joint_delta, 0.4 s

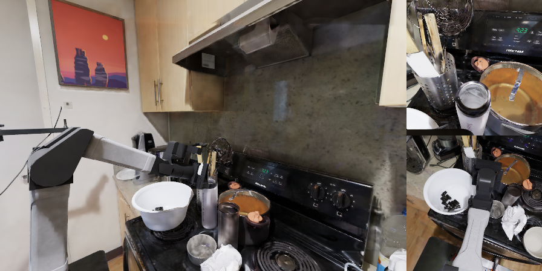R joints 2 97 68 5 0 0, 501 19 226, 92 3 -39, 3 -100 0, 74. Camera 29 -444 530, 72 68 -14, 68 -73 -1

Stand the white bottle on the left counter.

R500523522502501500500
